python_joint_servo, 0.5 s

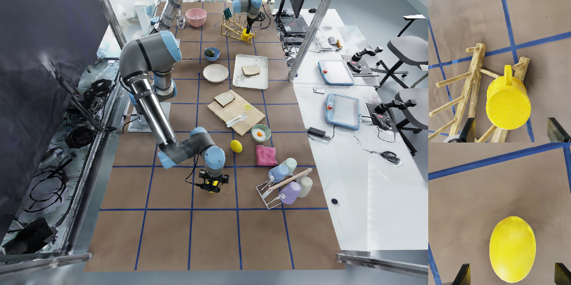R joints 30 -64 96 -123 -90 43, 427 -835 77, 0 1 -100, -98 22 0, 88. L joints -85 -125 -79 -63 120 18, 709 435 148, 0 51 -86, -21 -84 -50, 78. Camera 423 -1126 1010, 1 49 -87, 100 0 1
right.servo_j([0.530, -1.115, 1.676, -2.148, -1.568, 0.751])
right.gripper.move(0.088)
left.servo_j([-1.492, -2.178, -1.375, -1.098, 2.094, 0.322])
left.gripper.move(0.078)

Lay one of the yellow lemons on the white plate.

right.servo_j([0.521, -1.088, 1.699, -2.196, -1.568, 0.809])
